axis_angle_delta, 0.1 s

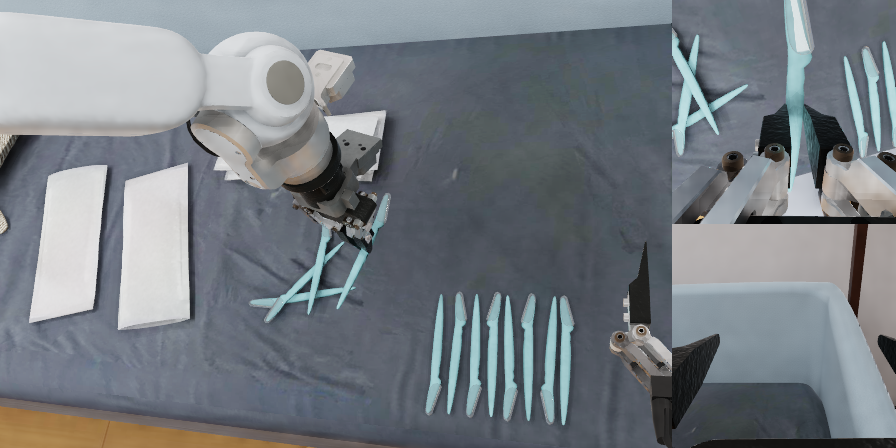R 373 -273 373, 100 3 3, 3 -100 -3, 97. L 480 63 120, -4 -4 -100, -32 -95 5, 10. Camera 149 -199 858, 41 34 -84, 16 -94 -30

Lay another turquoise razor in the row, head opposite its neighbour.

left position: -1.8 -1.1 -0.6; rotation: -0.15 0.16 0.98 3.7; gripper: 0.0
